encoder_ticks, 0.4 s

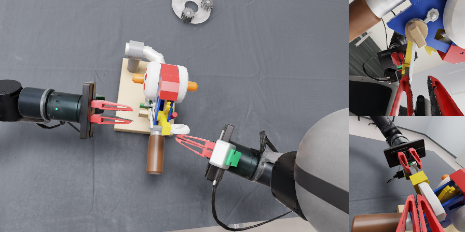R joints -3 147 -30 -104 -56 37, 266 51 217, 46 87 -20, 86 -38 34, 0. L joints -7 127 -82 -89 59 -24, 326 159 198, -18 -97 13, 86 -9 51, 17. Camera 153 198 700, 31 -25 -92, -10 -97 24
2009,3723,1701,863,1407,2473,0,1971,3488,1118,1030,2717,1777,17

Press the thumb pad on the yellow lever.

2070,3713,1699,889,1413,2507,0,1971,3488,1118,1030,2717,1777,18
